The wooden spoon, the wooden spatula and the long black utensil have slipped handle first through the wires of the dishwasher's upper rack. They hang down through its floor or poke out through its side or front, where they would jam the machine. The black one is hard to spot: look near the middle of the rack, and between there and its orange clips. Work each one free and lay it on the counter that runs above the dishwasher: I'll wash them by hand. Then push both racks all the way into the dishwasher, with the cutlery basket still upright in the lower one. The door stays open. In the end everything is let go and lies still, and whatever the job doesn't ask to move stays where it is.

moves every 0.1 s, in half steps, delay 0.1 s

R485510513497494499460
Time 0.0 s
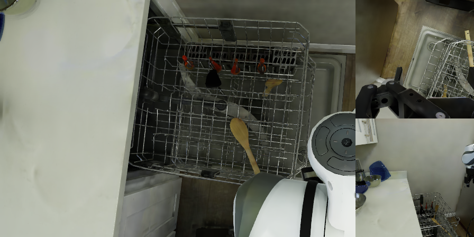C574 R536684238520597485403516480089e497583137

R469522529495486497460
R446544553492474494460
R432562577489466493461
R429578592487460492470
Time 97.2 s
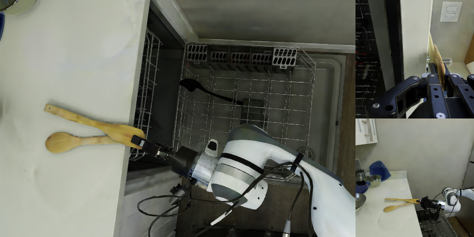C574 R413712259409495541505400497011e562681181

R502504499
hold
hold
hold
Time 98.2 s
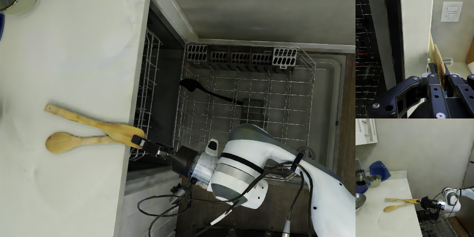C574 R413713259409495541505400498011e562680182

R499466498
R499464496
R498470494e498424513
R498476492e499442509
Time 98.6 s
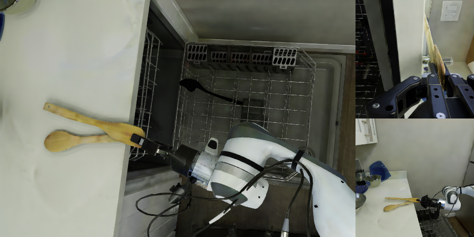C574 R414710260409496541504400499011e562673183

R499484490
R499488490
R499490492
R500490494
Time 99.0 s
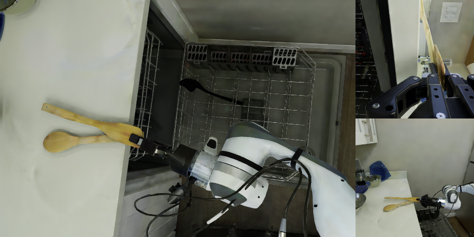C574 R413709260408496540503400498011e562667185

R500492494
R501496496
R503498497
hold
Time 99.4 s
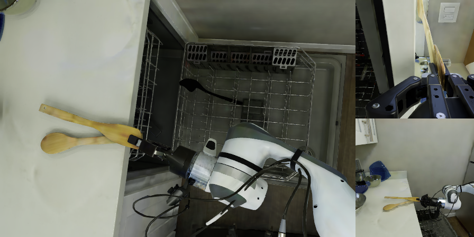C574 R413707259408495540504400498011e562666185

R504500501
R504498501
R504498501
hold
hold
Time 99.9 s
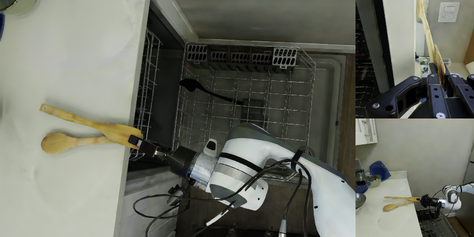C574 R413708259409495540505400499011e562666184

hold
hold
hold
hold
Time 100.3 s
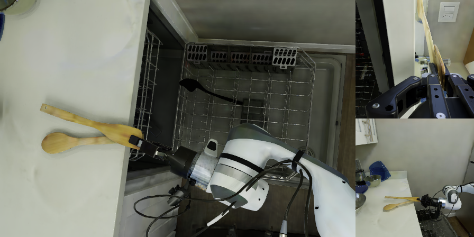C574 R414707259409495540504400498011e562666184

hold
R514480512506500500490
R532462521515502499490
R557432528526500496490e517412467
R574408528532496494490e522384451
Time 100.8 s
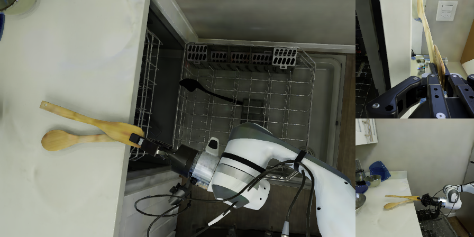C574 R416705261409493542505400494011e563664182

R584394513536488486490
R585390496536480480490
R574400470529470472490
R566414451522462465490
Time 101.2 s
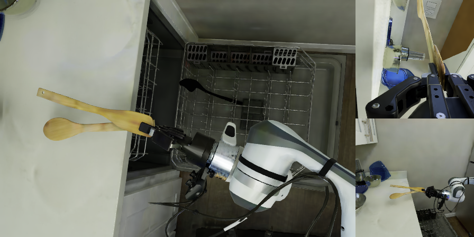C574 R429688266409485538504404473011e567651173

R554440438512458458490
R546464435504456453490
R542484440492458448490
R540494447487460445490
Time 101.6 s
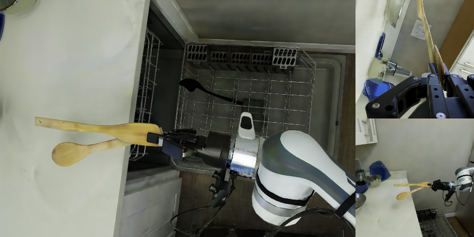C574 R438675258402494519499407463011e564628161

R540492466482464445490
R543484484480468445490
R542460512485470446490
R541438531491470446490
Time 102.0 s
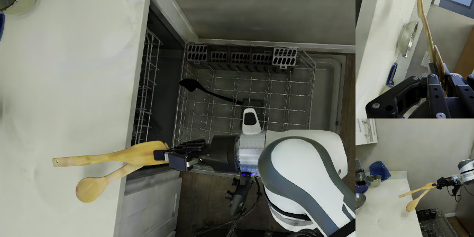C574 R442673249401512501488406468011e555611153

R537428543502470449490
R534426548511470450490
R538448545518470452490
R540468540523472453490
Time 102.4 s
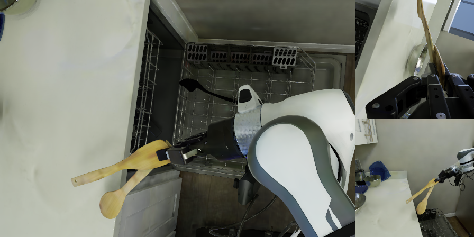C574 R447664249408535481473410465011e542600154

R549496535523472455490
R559514531521474455490
R568534528521474453490
R574546528521474453490
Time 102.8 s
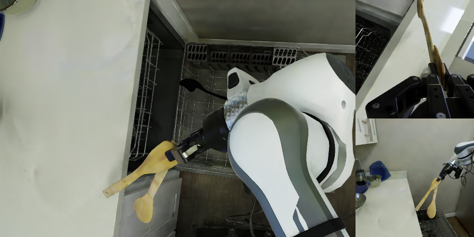C574 R453666248422555470463420453011e535596157

R581558529519474454490
R585566527519472454490
R587572529518472452490
R590576530518472452490
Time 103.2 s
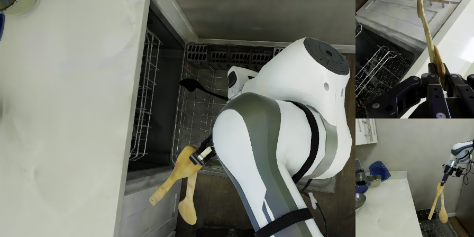C574 R464677247440571462454431444011e530594161

R590576532518472452490
R589576534516470451490
R588576537516470451490
R584576540516468453490
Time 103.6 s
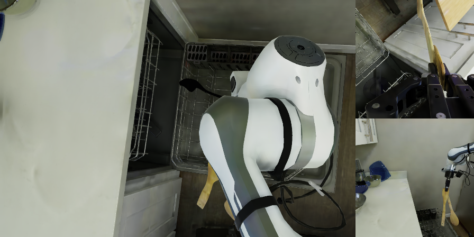C574 R477692245464583457449444435011e525594165

R579574544517468455490
R577576549517468455490
R570578553519468456490
R563582557520468458490
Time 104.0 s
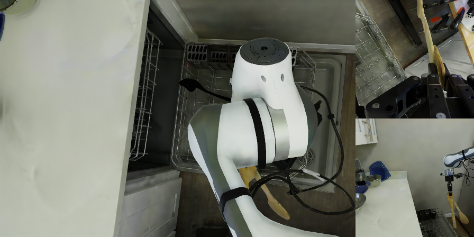C574 R490704245492588454449456426011e521595170

R551584559521468460490
R541588560521468460490
R529590564521468462490
R520592567522468465490
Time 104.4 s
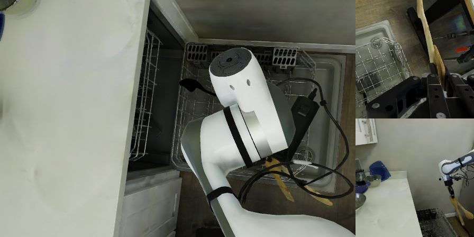C574 R501715247520588458455470416011e519597176

R507586567524470471490
R498582566524472476490
R491572562523476480490
R484564560522478482490
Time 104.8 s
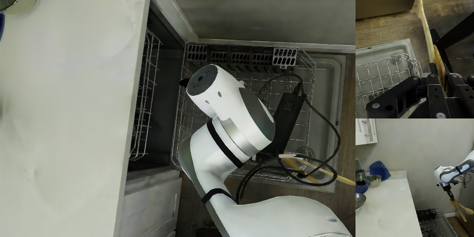C574 R507725251541585467464482409011e517600182

R479556557521480487490
R476552556520482491490
R472542549520486496490
R472532543517490501490
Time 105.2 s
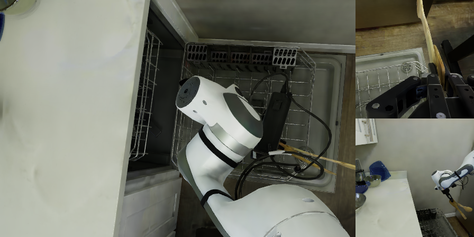C574 R508731254552581474471488405011e516603187

R471524539516494503490
R470520537514494506490
R470520537514496506490
R470520537514496506490
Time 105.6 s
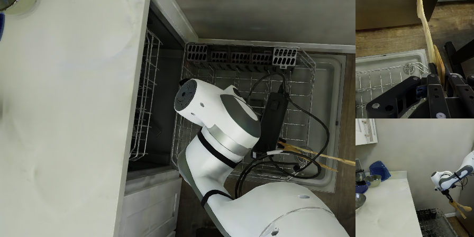C574 R508732255553581476472490404011e516604188

R474518530512496505490
R481514519507498502490
R489508510
R496502506
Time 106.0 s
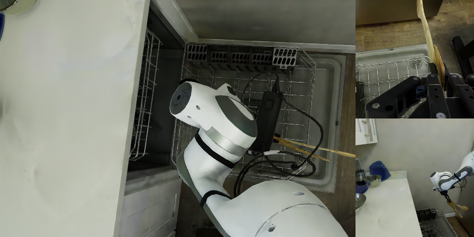C574 R505734259553583481474495404011e516605189

R502498506
R504496505
R501498504
hold
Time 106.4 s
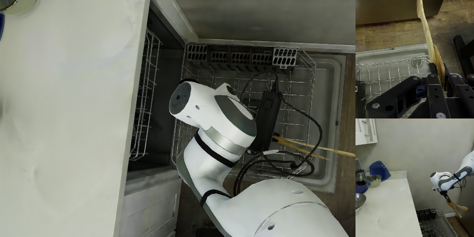C574 R505735259552583482474495404011e516605189

hold
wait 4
R489518497503490495490
R478540497505482490490
R461568491512472486490
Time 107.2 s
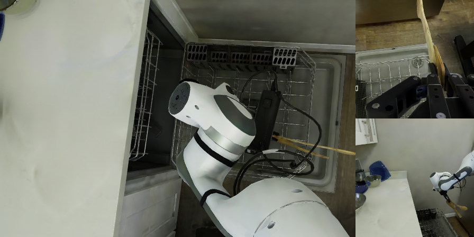C574 R504735260554583483476496403011e515606190

R447592486518466484490
R439604480521462487490
R434606479522460491490
R434606477522458497490
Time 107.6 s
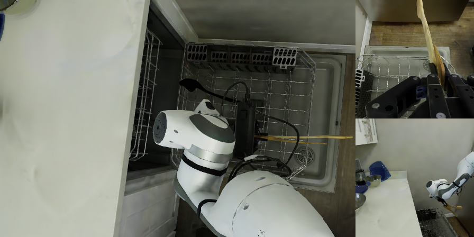C574 R498746260561579498492504400011e512610195

R434604477521458500490
R433602473518458505490
R429602470517456507490
R427602469517456507490e457548537
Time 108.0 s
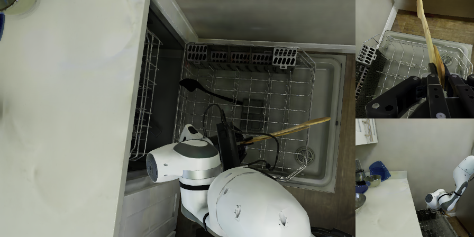C574 R486763258560576524518516403011e507618203

R424600468517456507490e452554539
R423598470517456507490
R420594473516456505490
R419592478518458505490
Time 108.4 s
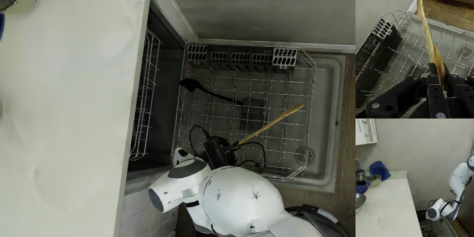C574 R476777256552574542538524411011e501626209

R420588482520458504490
R418584487522460503490
R415582490525462505490
R412580488527462506490
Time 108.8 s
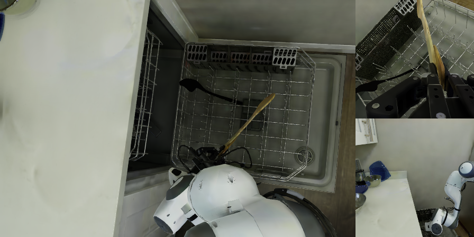C574 R464790253538570560558532425011e493637214

R410578487528462508490
R410578483528462510490e415594504
R409578479526464510490e410596495
R411578472525464513490
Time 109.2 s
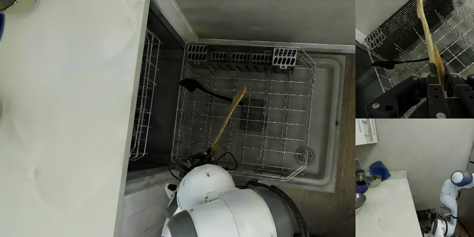C574 R449802251519561577573544447011e481652216

R412578468524464515490
R430580460519464519490
R446584457512468519490e413582465
R466580460506474519490e416566462
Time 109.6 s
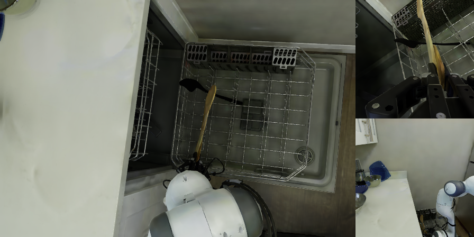C574 R434813247498552586578554469011e469664214

R479574463502478518490
R500500500500500500490
R500500500500500500490
hold
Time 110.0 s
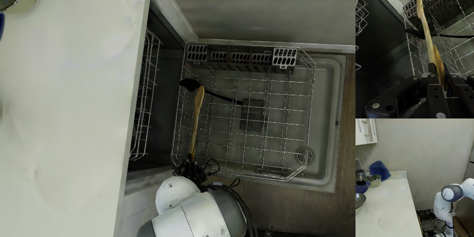C574 R429815247491549587579557476011e462667211

R498502494
R501502491
R503502489e497500499
R503502489e497498499
R501520497492498501490
R499536509485496501490
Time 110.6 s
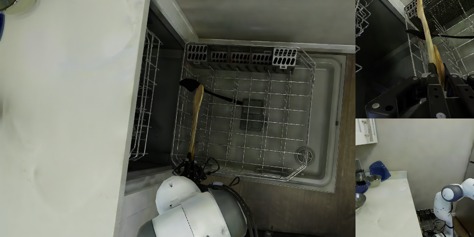C574 R429815248491548587579557477011e462667211

R498552520482494502490e480508490
R498560528482492504490e472514486
R497562528485492505490
R491564524488492508490
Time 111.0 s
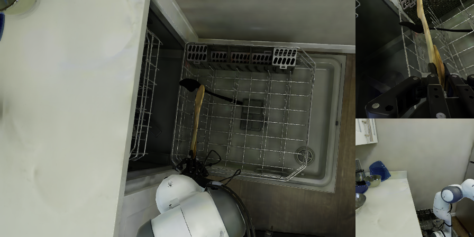C574 R429821251488555583580555475011e461669211

R495568516493494511490e458548474
R500568513495496510490e452554467
R500558506499496509490
R492548502501496510490
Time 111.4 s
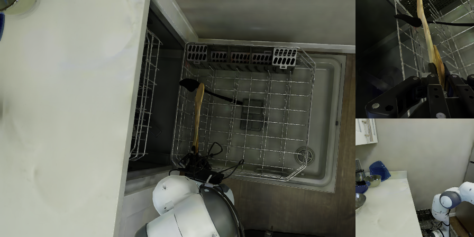C574 R430829254484556581580556477011e457674208

R494542500501498510490e452542463
R501536502501500508490e452538461
R503532503502500508490
R501524502500502506490
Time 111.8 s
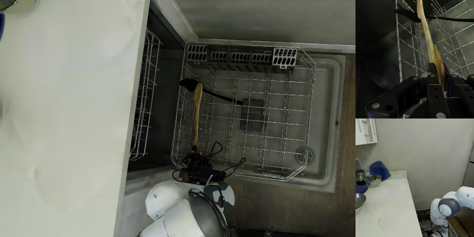C574 R429834255481554582579558480011e452679204

R504524501502504506490e458528461
R511524503502506506490e459530459
R513524500504506505490
R507520496501506504490
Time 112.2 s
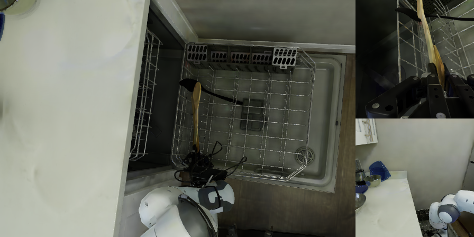C574 R429837255478552583578560484011e447684200

R508516498499506504490
R511510501499508503490
R514506504499508503490e491504492
R515504501497508503490
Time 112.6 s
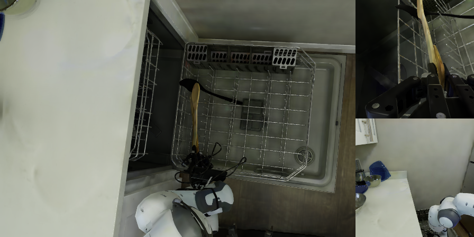C574 R428839255477550583578561485011e444686197

R512504498497508503490
R509504495497506503490
R505504496
R503502497
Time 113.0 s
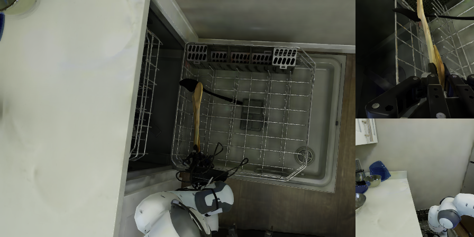C574 R429839255479551584577562482011e444686196

hold
hold
hold
hold
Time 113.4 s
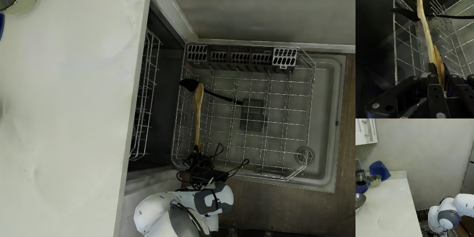C574 R430839255479551583576562481011e443687196

hold
R499504511
R499508521
R498510532e494518487
R497514537e493524483
R496516539
R493518536
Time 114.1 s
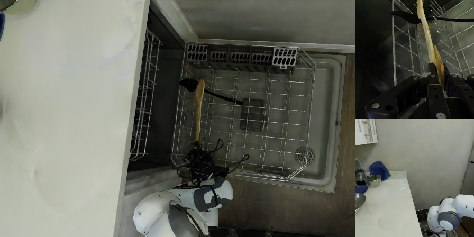C574 R430840259479551583576562481011e443688195

R494520533
R499522536e502534487
R501522535e504536486
R501520535
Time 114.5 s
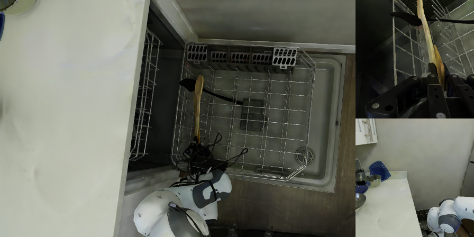C574 R429841265479551583576562481011e443691194

R497516524
R499516521
R500516519
R502514520502500499490
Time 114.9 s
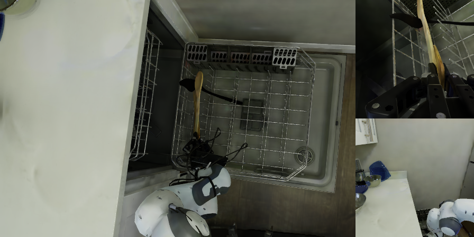C574 R429843268479551583576562481011e444693193

R504512518e503522491
R506512517e504522492
R506514517
R502512514
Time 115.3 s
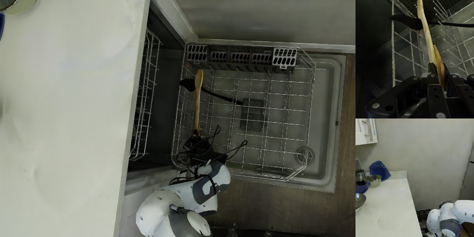C574 R428844271479551584576562482011e444696192

R503510510
R506508504
R507508502
R507506502
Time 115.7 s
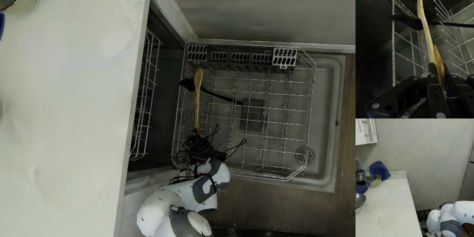C574 R428844272479551584576562482011e445697192

R507506502
R505504503
hold
hold
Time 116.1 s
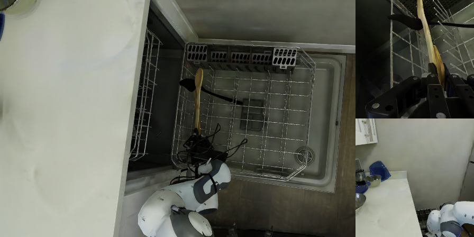C574 R429845272479550584577562482011e445698192

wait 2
R508498499
R515496499499502503490
R518494496499504504490
R522494495500504506490
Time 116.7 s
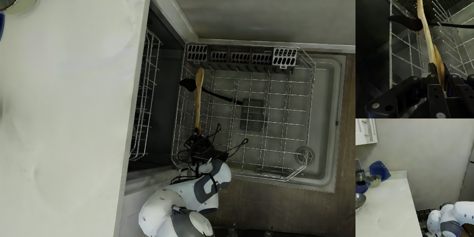C574 R429845273479550584576562482011e445698192

R521492493
R518490492
R510488492502494493490
R504486492503490482490e480486490
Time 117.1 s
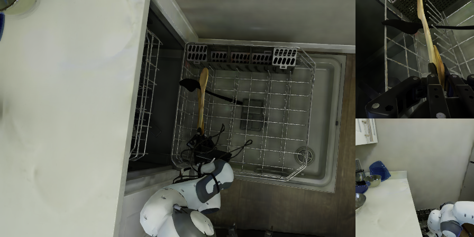C574 R432846273480551584574563479011e446698192

R498484494504486473490e477484487
R493484492504482467490
R491484490503482463490
R491486490503484463490
